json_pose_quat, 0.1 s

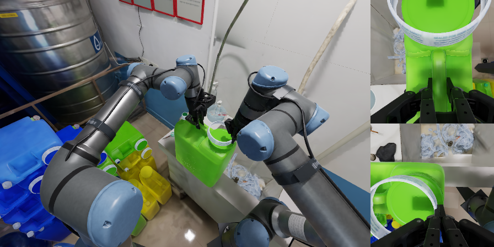R 307 -264 418, 6 6 -100, -71 -69 -9, 2. L 433 -140 375, -19 -22 -96, -69 72 -3, 23. Camera -56 -39 939, 66 -4 -75, -5 -100 1
{"right": {"position": [0.307, -0.264, 0.418], "rotation": [0.040, -0.920, 0.389, -0.017], "gripper": 0.002}, "left": {"position": [0.433, -0.140, 0.375], "rotation": [0.132, 0.365, -0.919, 0.070], "gripper": 0.023}}

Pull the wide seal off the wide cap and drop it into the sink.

{"right": {"position": [0.314, -0.274, 0.431], "rotation": [0.040, -0.921, 0.387, -0.017], "gripper": 0.000}, "left": {"gripper": 0.000}}
